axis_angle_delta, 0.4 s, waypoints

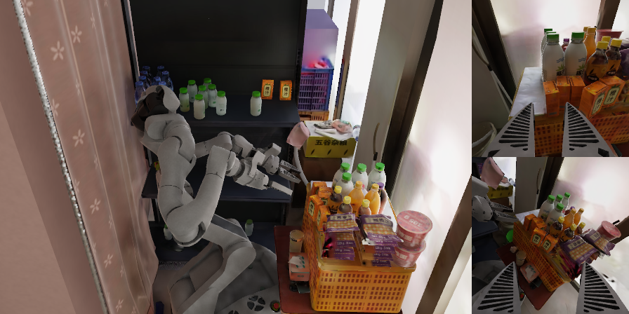R 357 -248 621, 75 6 -66, 35 -88 32, 119. L 602 3 443, 77 -44 -46, -51 -86 -4, 58. Camera -281 -1383 1661, 31 77 -56, 93 -37 0

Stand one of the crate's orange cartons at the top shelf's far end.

left position: 0.5 -1.0 -1.2; rotation: -0.84 0.54 0.03 1.8; gripper: 5.9
